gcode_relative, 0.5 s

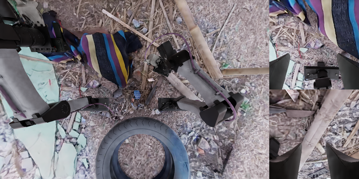R 226 -202 199, 13 7 -99, 93 -36 9, 45. L 277 350 408, 49 1 -87, 1 -100 -1, 87. Camera 53 3 854, 7 -1 -100, 0 -100 1

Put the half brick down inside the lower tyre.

T1 G91 G1 X-17.6 Y40.0 Z-54.2 A-0.1 B3.1 C19.3 S43.8
